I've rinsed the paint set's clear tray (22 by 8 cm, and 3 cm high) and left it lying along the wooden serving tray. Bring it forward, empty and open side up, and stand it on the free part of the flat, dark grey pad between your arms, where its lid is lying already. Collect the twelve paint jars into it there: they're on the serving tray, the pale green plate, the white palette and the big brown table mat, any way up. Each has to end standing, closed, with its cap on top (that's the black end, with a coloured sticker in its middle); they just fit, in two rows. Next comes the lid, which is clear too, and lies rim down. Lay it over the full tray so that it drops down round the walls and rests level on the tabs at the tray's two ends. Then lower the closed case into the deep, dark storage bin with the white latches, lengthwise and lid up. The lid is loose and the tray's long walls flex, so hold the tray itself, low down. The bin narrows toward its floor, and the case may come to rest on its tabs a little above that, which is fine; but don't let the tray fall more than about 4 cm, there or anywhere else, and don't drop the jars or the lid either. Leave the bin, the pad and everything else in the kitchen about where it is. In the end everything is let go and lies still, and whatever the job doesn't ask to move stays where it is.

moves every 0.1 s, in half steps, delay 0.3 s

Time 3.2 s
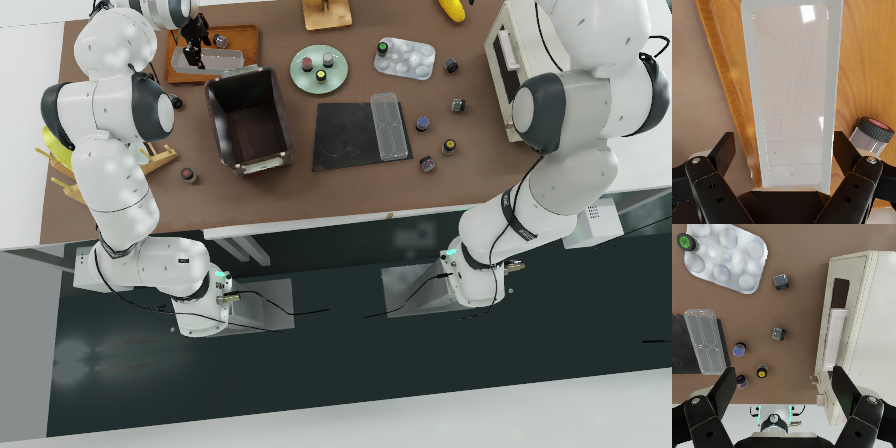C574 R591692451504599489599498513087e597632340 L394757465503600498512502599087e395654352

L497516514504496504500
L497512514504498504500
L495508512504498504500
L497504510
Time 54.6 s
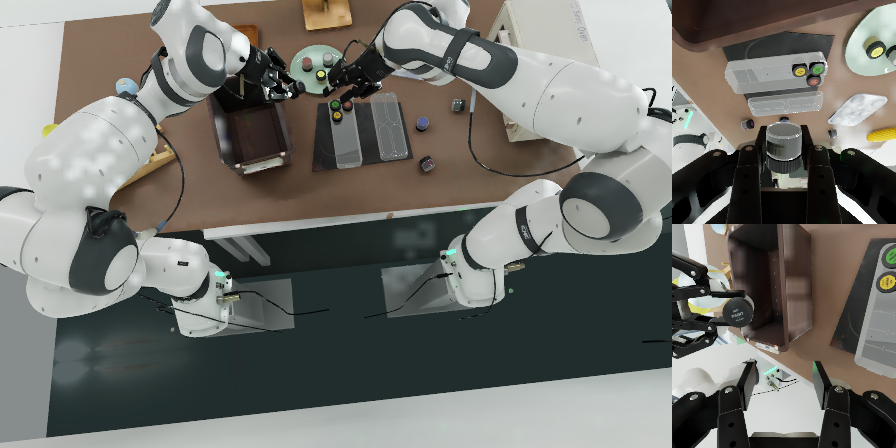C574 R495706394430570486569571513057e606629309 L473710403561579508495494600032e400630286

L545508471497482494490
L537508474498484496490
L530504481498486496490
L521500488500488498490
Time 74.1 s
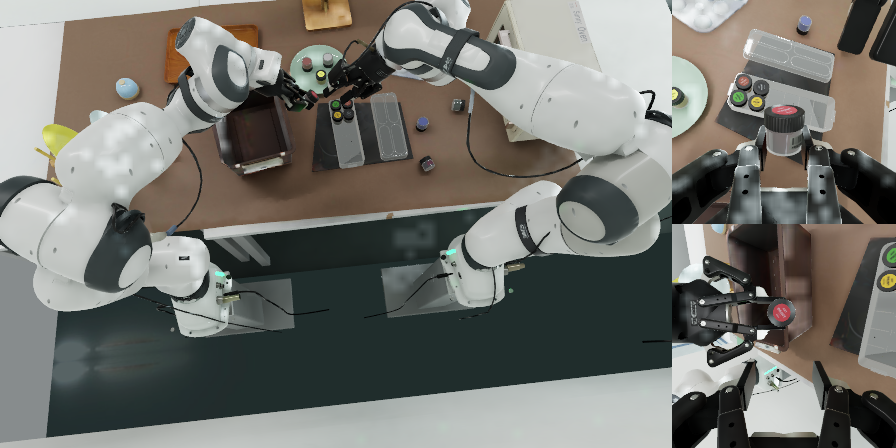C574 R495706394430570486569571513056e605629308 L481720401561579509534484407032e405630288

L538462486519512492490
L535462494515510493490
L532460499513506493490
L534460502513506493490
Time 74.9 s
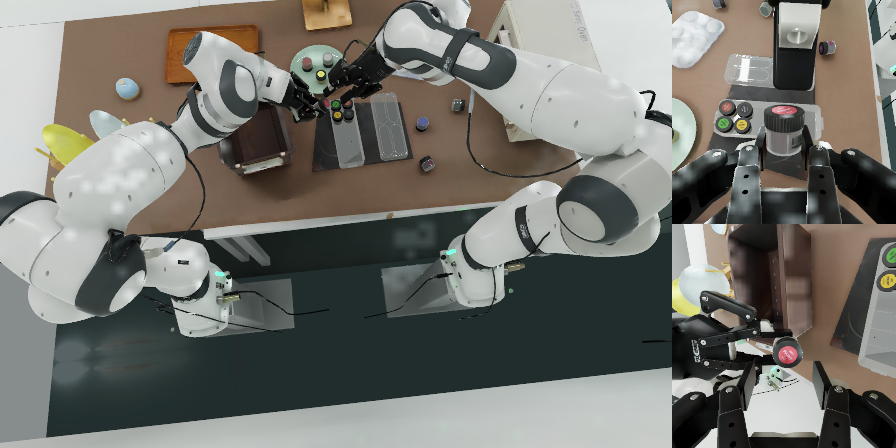C574 R495706394430570486569571513056e605629308 L489717394564576511521496402032e404631281

L535456512509502493490
L537456512507502493490
L535458512507500493490
L531462511507500493490
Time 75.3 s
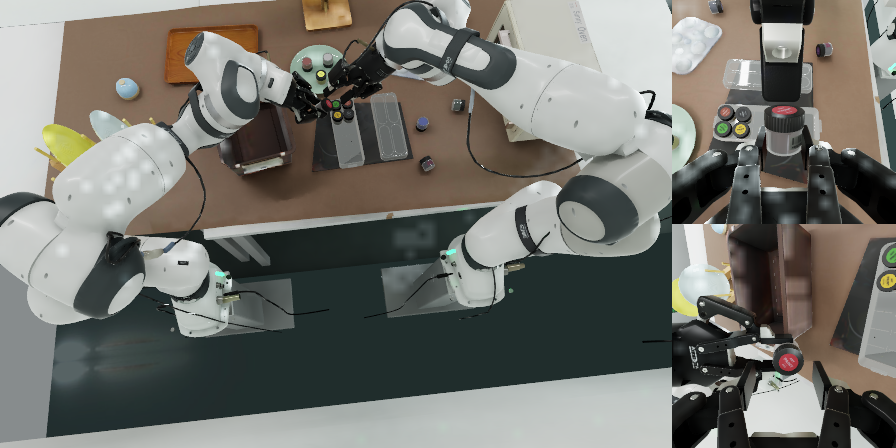C574 R495706394430570486569571513056e605629308 L490716393564576511520498402032e404631281

L527466511505500492490
L527466511505500492490
L527466511505500492490
L527466511505500492490
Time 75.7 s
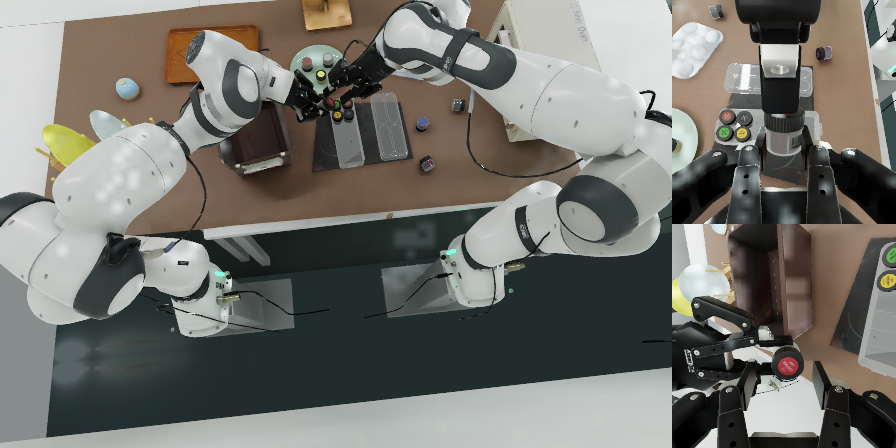C574 R495706394430570486569571513056e605629308 L491714393564576512519499402032e404631281

L523472508505500494490
L516482506
L508494505
hold
L498504504
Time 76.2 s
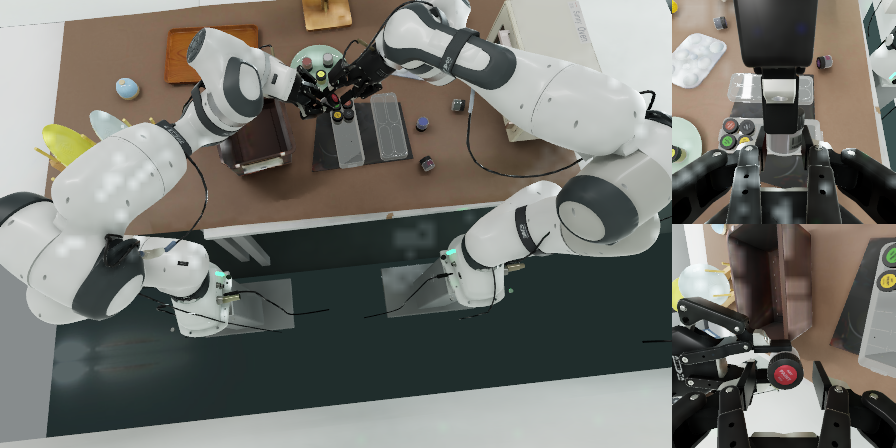C574 R495706394430570486569571513056e605629308 L494710394566574513519500402032e404631281

L498504502
L498504502
L500504502
L500504500
L500504500
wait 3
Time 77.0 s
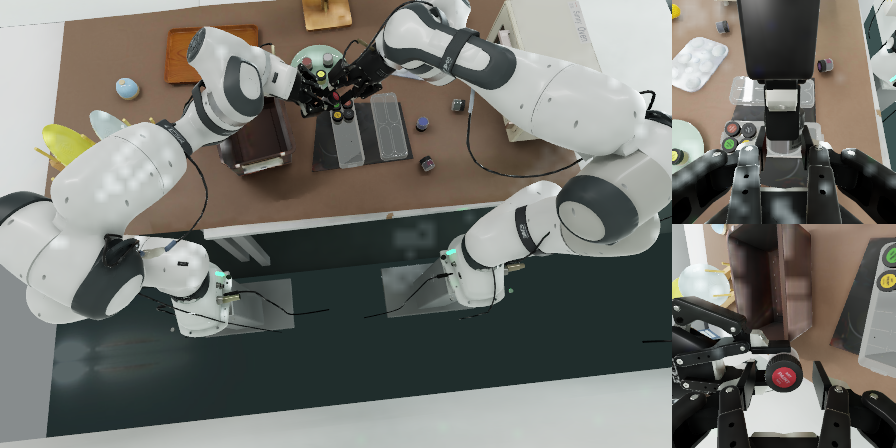C574 R495706394430570486569571513056e605629308 L494710395567573514519501402032e404631281

hold
hold
R502500500500500500460
R502500500500500500460
R502500500500500500460
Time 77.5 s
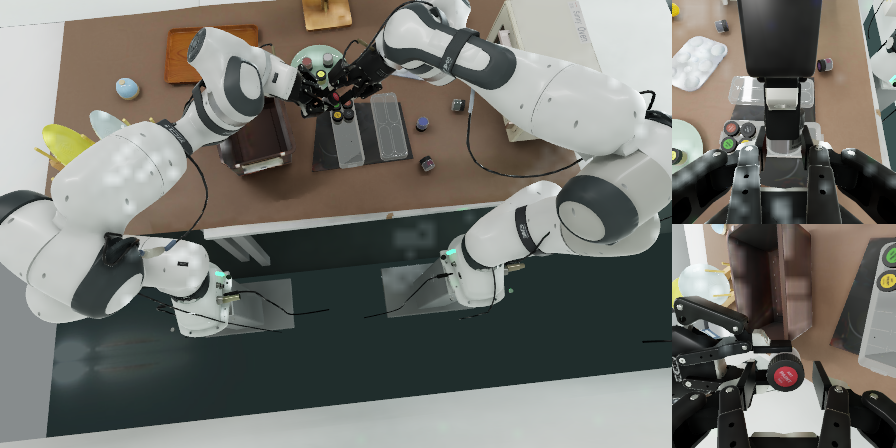C574 R495706394430570486569571513056e605629308 L494710394567573513519500402032e404631281

R500502498500500500461
R498500498500500500467
R498500498500500500467
R498500498500500500467 L500500500500500500524
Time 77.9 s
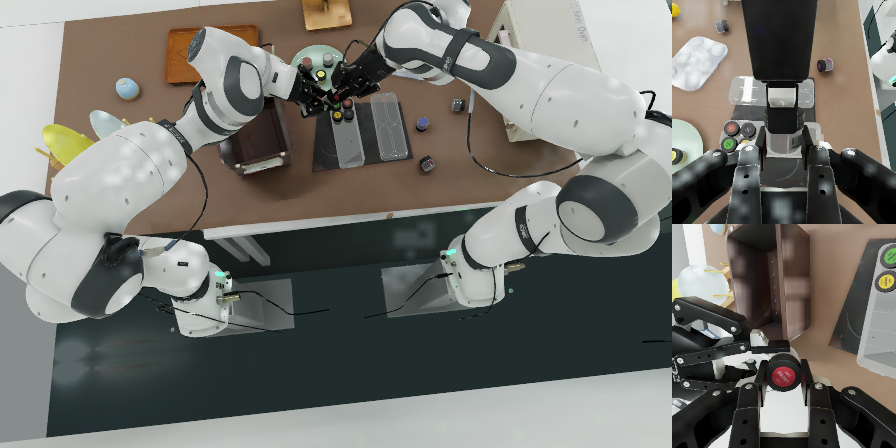C574 R496706394431571486570571513033e605629308 L494710395567573513519500402032e404631281

L500500500500500500524
R500504498 L494494499500500500524
R502506498 L488488497500500500517
R508516501 L474474497498498502505
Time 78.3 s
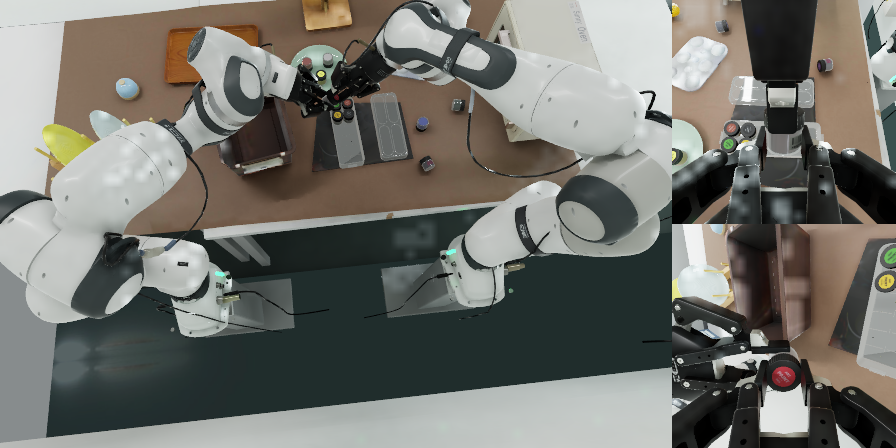C574 R496706394431571486570571513033e605629308 L494710395567573513519500402032e404631281

R512526503 L460464496496496504500
R519542506503500494490 L443460504487490507500
R527556509503500488490 L430462515483484512500
R530570517508500477490 L428478537474476517500
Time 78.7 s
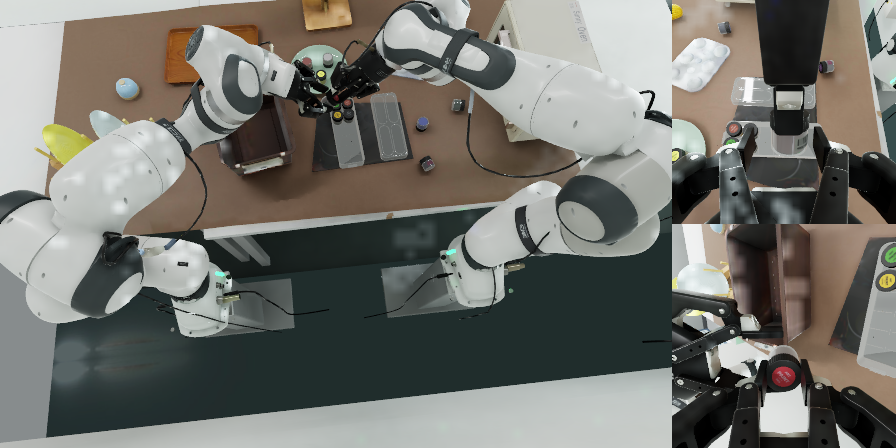C574 R496706394431571486570571513033e605629308 L494709395567573514520500402056e404631281

R530580523509502467490 L432496555470468519500
R523584531511504457490 L442518570466464521500
R515586534511504453490 L455536582465464523500
R505560531509504467490 L473536564472474517500
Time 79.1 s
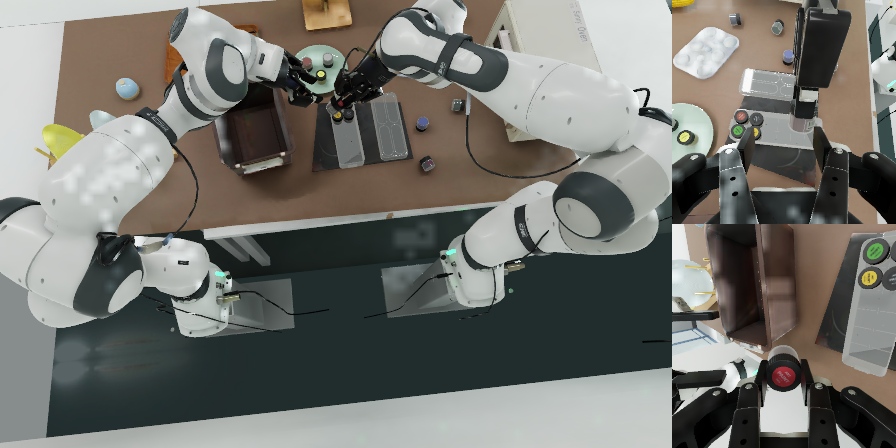C574 R498712394435574485573567514033e604629309 L487704398565575513526494404056e403631280

R496558538509502467490 L481540568472474515500
R495562544510502463490 L480542572472470517500
R494548540507502471490 L482532558478476516500
R486554539507502469490 L481534566478472516500
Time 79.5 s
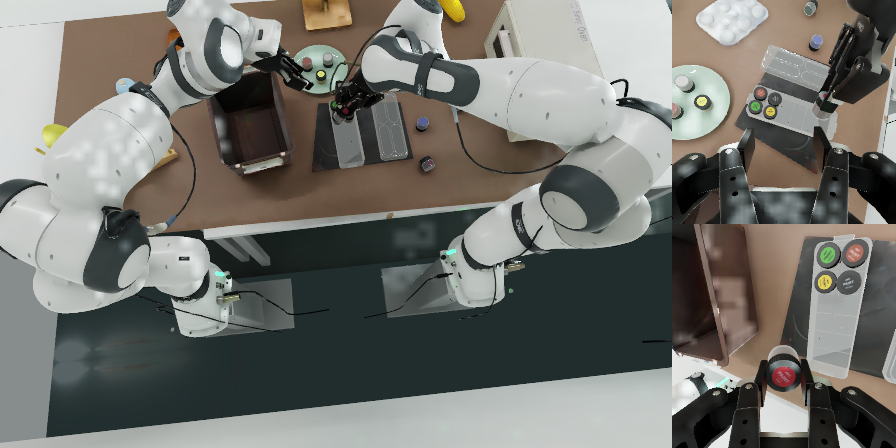C574 R502726397455589490587546516033e598629313 L480706409556582513545483412056e405630289

R488562541510502465490 L478538574476468518500
R488550535507502471490 L479532562480474516500
R485558529507502471490 L483536571480470516500
R487564527507502469490 L482540579480466516500
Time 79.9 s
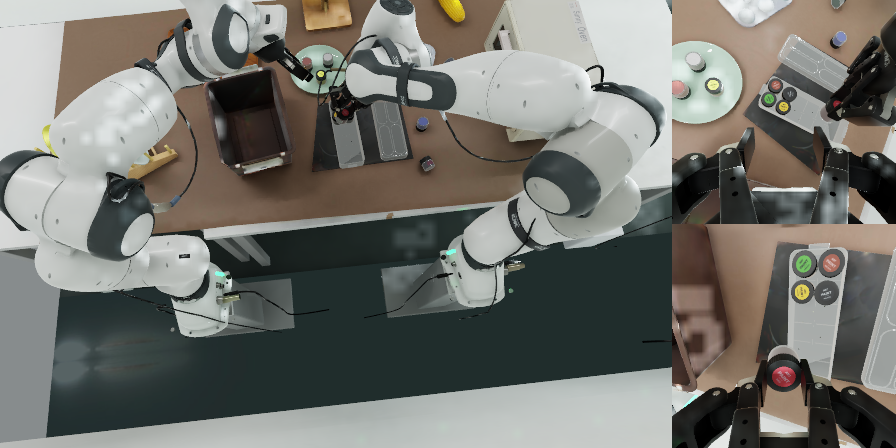C574 R503734400472596493594528517033e593629320 L478711418549586510557477421056e405630300

R492550521505502474490 L483532563484472514500
R490550515504502478490 L483534571482470514500
R493548513502500482490 L480540576482464516500
R495534512503500486490 L481530562484470514500
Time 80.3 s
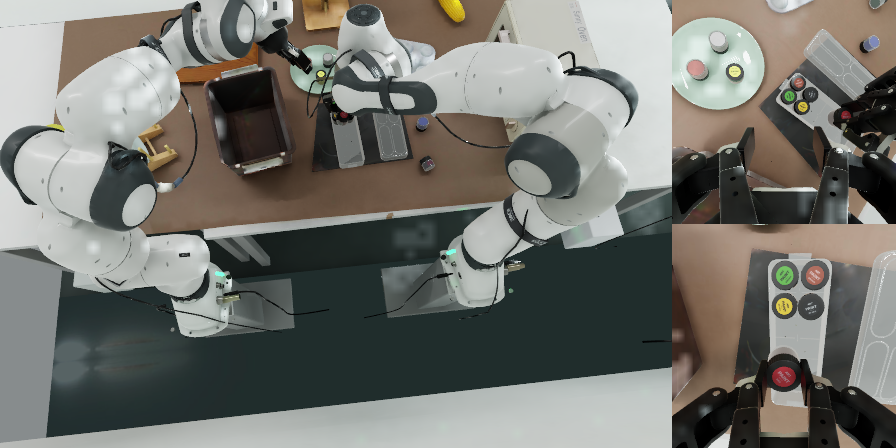C574 R502741404487599498598513517033e587630327 L476716425542590508568474432056e404632310

R493526507501500490490 L485536567484468516500
R494520503 L485540571482466518500
R494512501 L486530557484472516500
R494506501 L485534565484468516500
